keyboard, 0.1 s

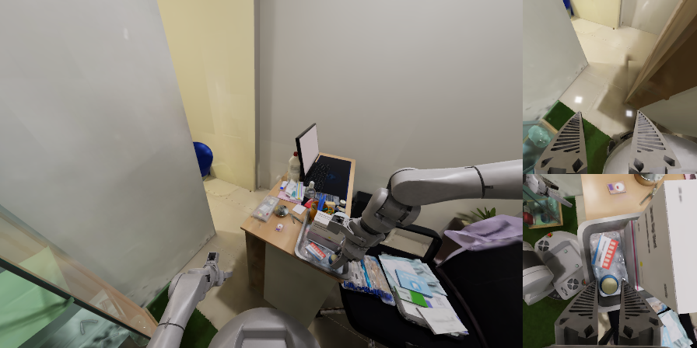R 300 596 305, -8 99 11, 61 -3 79, 54. L -213 859 368, -1 89 46, 100 2 0, 119. Base. Camera 642, 0 54 84, 100 -1 0

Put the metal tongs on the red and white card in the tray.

R> r5
